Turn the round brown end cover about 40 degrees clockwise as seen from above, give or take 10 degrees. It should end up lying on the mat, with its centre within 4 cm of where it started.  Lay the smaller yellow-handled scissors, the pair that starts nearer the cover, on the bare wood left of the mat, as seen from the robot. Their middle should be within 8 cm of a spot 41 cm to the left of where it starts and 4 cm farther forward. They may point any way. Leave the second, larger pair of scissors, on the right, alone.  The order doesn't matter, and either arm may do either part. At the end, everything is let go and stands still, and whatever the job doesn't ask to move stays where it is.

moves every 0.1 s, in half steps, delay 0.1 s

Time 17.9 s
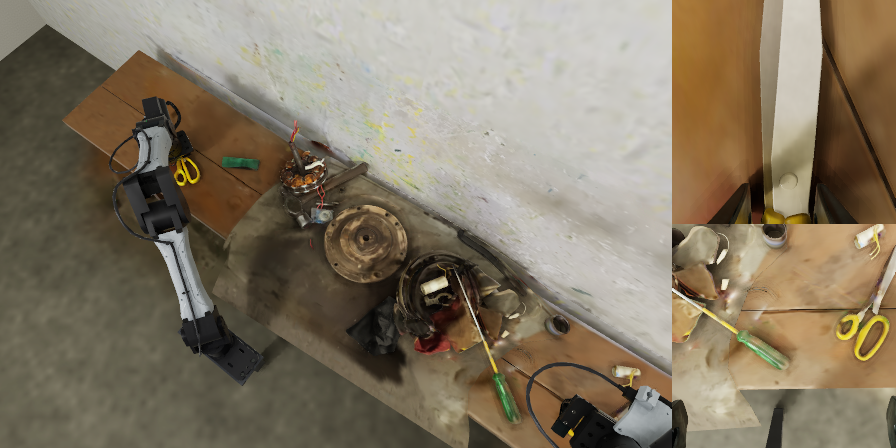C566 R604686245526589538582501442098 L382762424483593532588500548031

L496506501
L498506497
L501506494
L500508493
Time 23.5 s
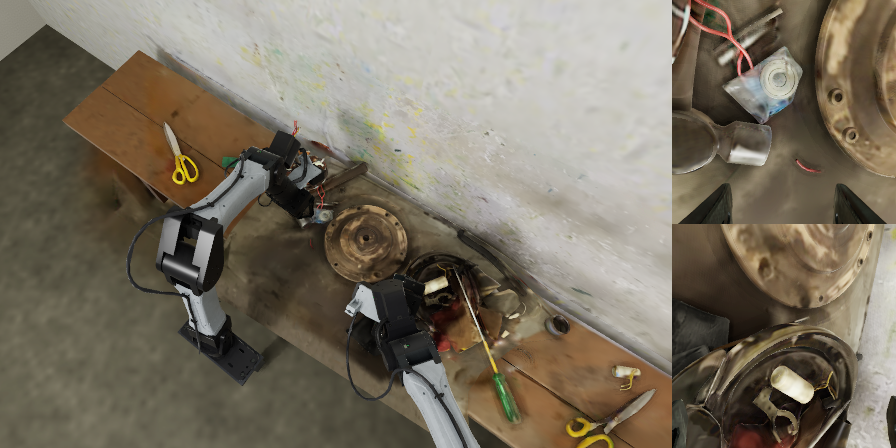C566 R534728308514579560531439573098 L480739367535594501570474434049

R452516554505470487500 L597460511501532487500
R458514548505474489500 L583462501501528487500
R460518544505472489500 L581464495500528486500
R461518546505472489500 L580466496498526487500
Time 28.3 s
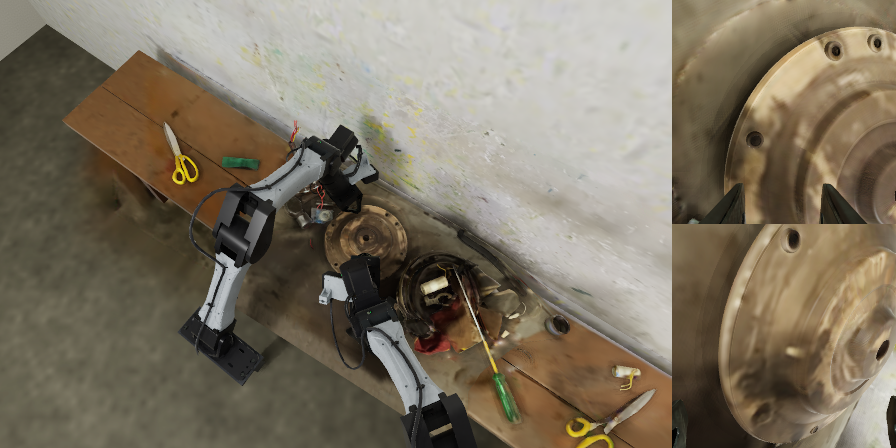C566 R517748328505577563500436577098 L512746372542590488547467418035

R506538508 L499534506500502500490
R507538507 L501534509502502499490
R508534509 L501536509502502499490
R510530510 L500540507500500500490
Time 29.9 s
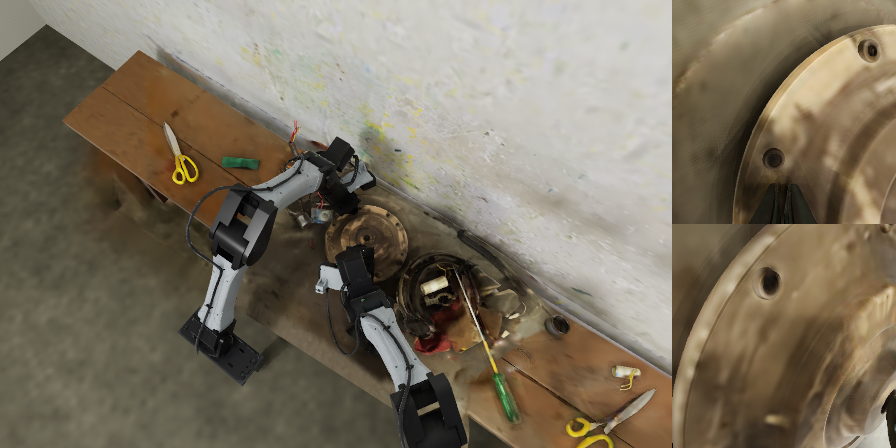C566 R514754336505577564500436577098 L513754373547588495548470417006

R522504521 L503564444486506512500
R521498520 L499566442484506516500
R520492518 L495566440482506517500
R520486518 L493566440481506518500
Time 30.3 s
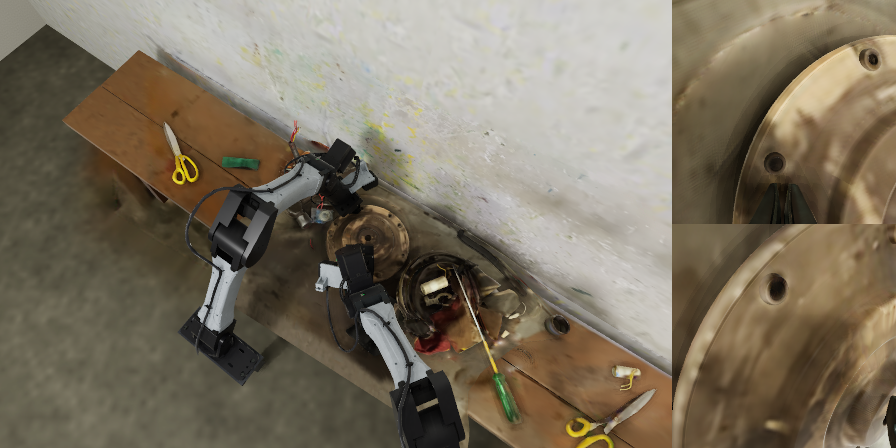C566 R514754336505579561499439579098 L515754373549587498547471417006

R520484518506502498500 L490566439481506518500
R518478519506502498500 L487566439479506519500
R518474519506502498500 L487566439479506519500
R518474519506502498500 L487566439479506519500
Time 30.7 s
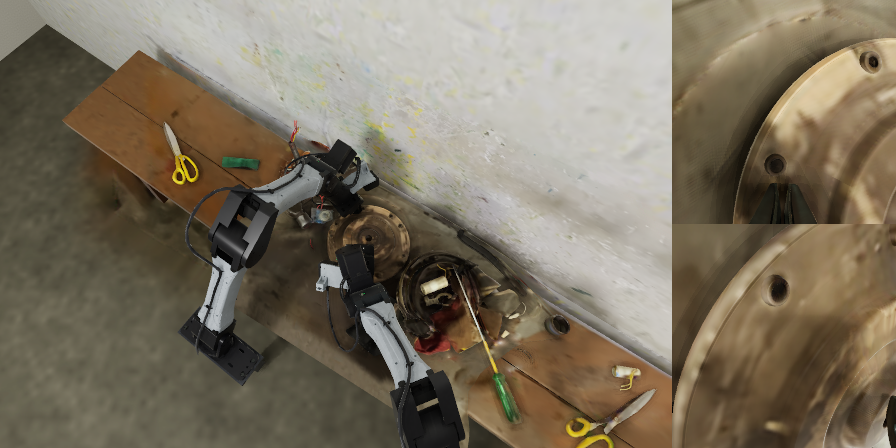C566 R515754336505580560499440580098 L515754373550587499547472416006

R518474519507502500500 L485566440478506520500
R517476522509502499500 L485566440478506520500
R517476522509502499500 L484566441478506520500
R517474522509502499500 L484566441478506520500
R517476522509502499500 L484566441478506520500
R515476521509502499500 L484566441478506520500
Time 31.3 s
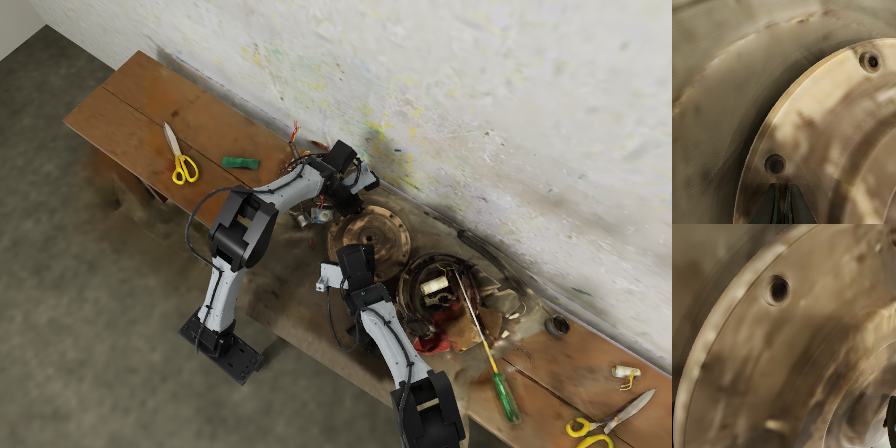C566 R515754336505580559499441580098 L516754373550586499547472416006

R512476521510502500500 L484566441478504520500
R506476520510502500500 L482566442478504520500
R502476520511502502500 L482566442478504520500
R499476520511502502500 L481566440478506520500
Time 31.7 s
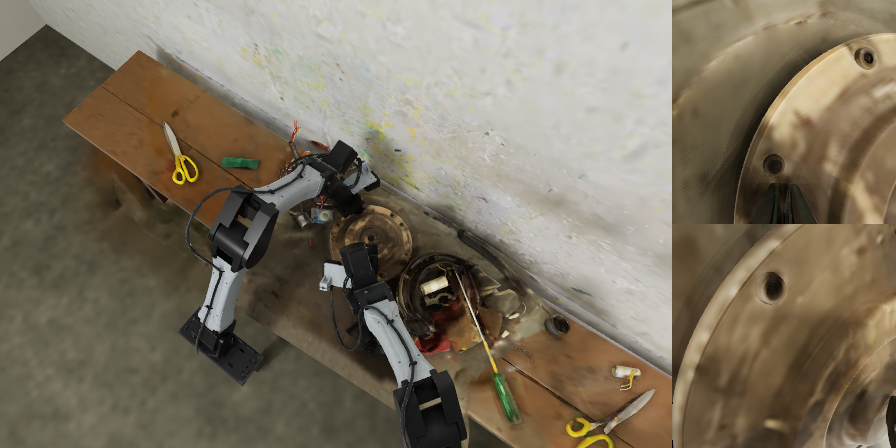C566 R517754336506581558499442581098 L516754373550586499547472416006

R496476519511502502500 L481566440478506520500
R496478519511502502500 L481566440478506520500
R495478518511502502500 L481566440478506520500
R494482519511504505500 L483566439478504520500
R491486518512508506500 L483566439479504519500
R487490516511516512500 L487568439481504518500
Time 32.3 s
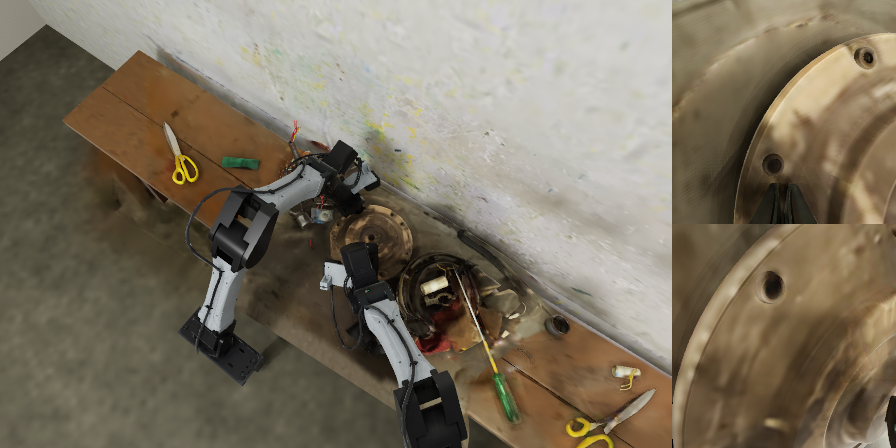C566 R517754336506581559499441581098 L516754374551586500547472416006

R481496515511520516500 L489566437481504518500
R476496514512524518500 L493566437482504517500
R472496512512526521500 L495568436481504515500
R469498512512528521500 L495568433481504515500
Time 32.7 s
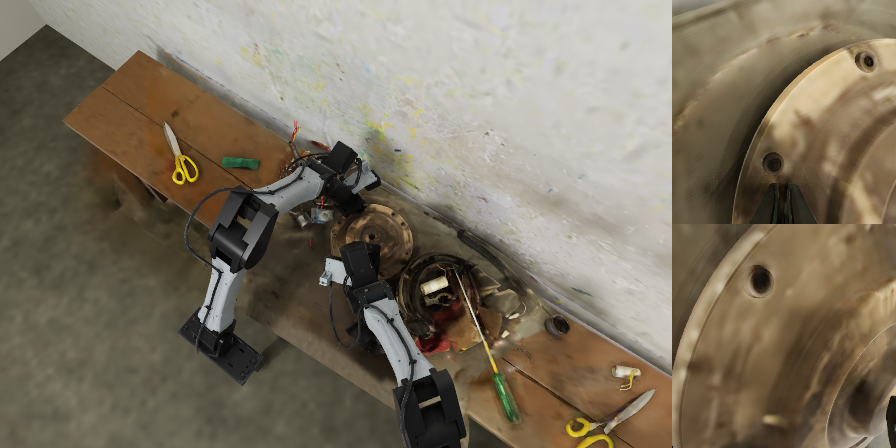C566 R518754337508580560508440580098 L517754374553585502547473416006

R466500511513528523500 L496568430481504515500
R464502508513526523500 L496570427480504516500
R466502507513526523500 L495570426480506516500
R466504507513526523500 L497570425480506516500
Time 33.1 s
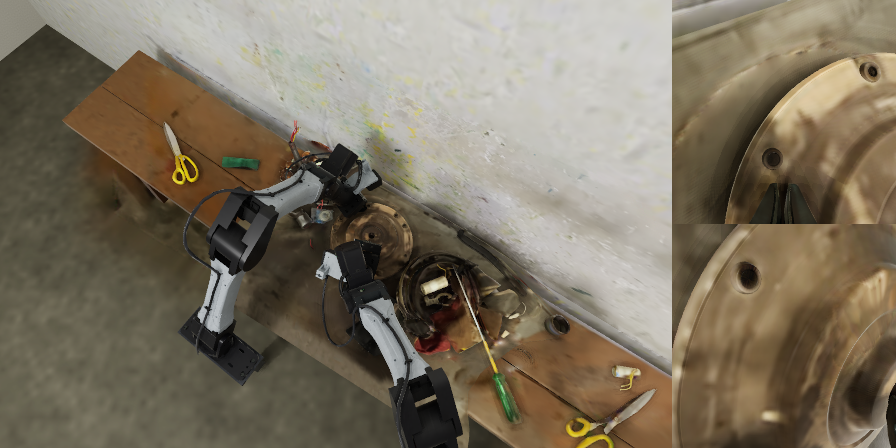C566 R516754339510578562522438575098 L519754375556583506547475415005

R466506507513526523500 L496572423478506517500
R467506505513526523500 L494572421478504517500
R469508504512528521500 L492574421478504517500
R473508504512528521500 L489576420479504519500
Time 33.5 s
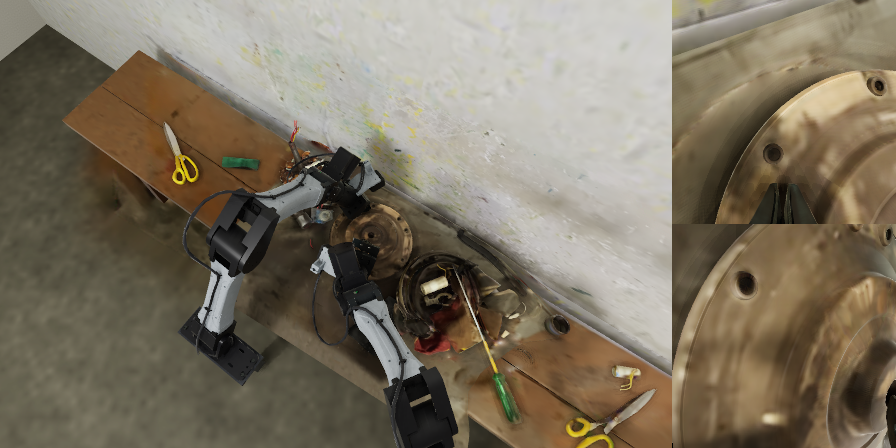C566 R513753340511575565536436568098 L522753375559580509546476414005

R475510503512528518500 L489576420478504520500
R480512502511528516500 L489576420478504520500
R481514501511530516500 L487578421478504520500
R487514499509526513500 L484578424478504520500
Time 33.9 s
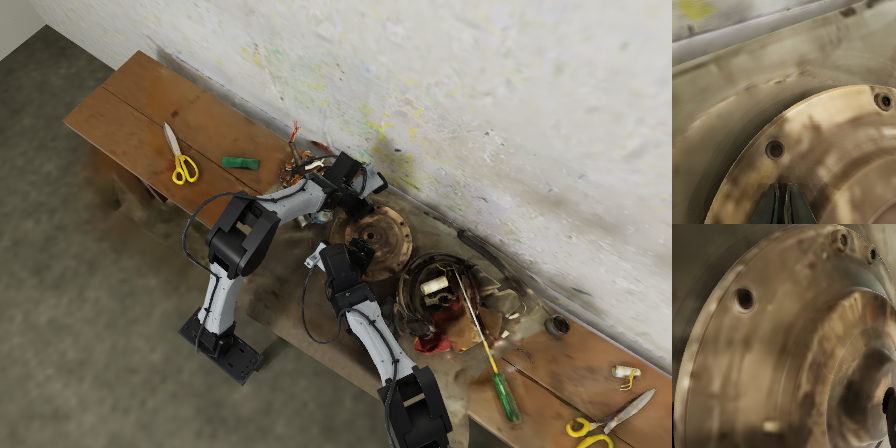C566 R510753342513571569548435559098 L524753373561578512546478414005

R491516494507524510500 L478580425476504521500
R498522489502518506500 L475580428475504524500
R501524487498512501500 L473580429474504525500
R503524486497510499500 L471580430472504526500
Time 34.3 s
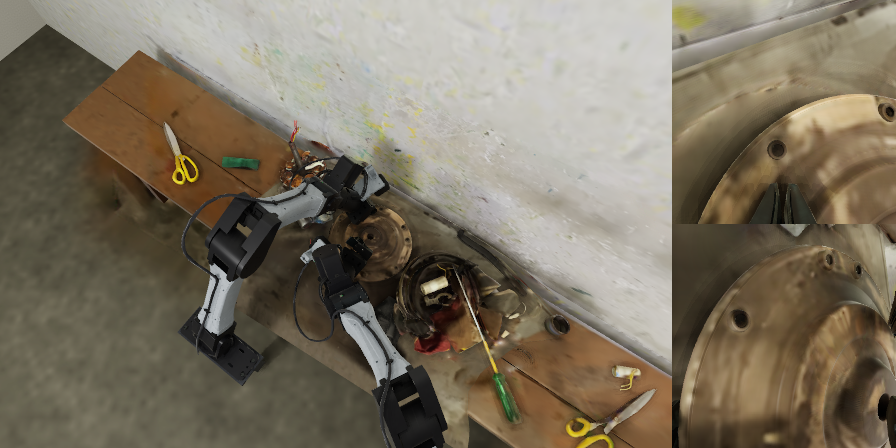C566 R507752343514568572556435551098 L526752373563576514545478414005

R504526485494508499500 L471580430472504526500
R504526485494506499500 L470580431472504526500
R504524485493504497500 L470580431472504526500
R503524486493502497500 L470580431472504526500
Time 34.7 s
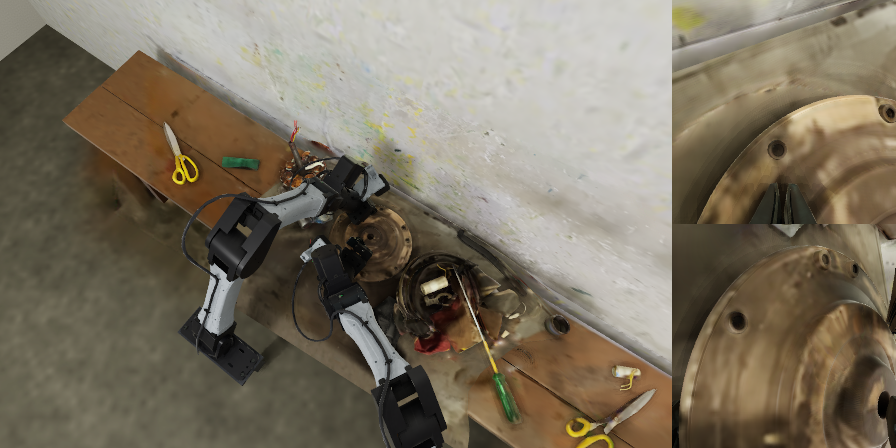C566 R507752343515567572558435549098 L526752372563576514545478414005

R503524486492502496500 L470580431472504526500
R503524486492500496500 L470580431473504528500
R503524486492498496500 L470580431473504528500
R503522486491498497500 L470580431473504528500
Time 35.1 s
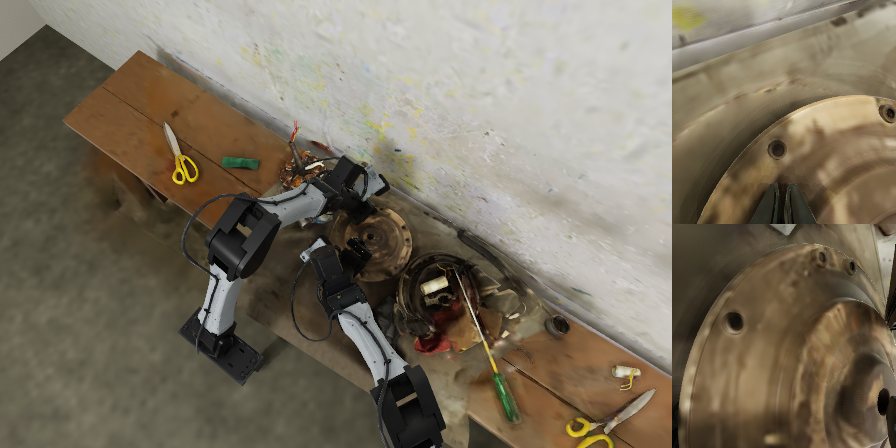C566 R507752343517567573559434547098 L526752372563576514545478414005

R503522486491498497500 L470580431473504528500
R503522486491498497500 L470580431473504528500
R503520486491498497500 L470580431473504528500
R501518487492498498500 L470580431473504528500
R501516487493498497500 L468580432475504527500
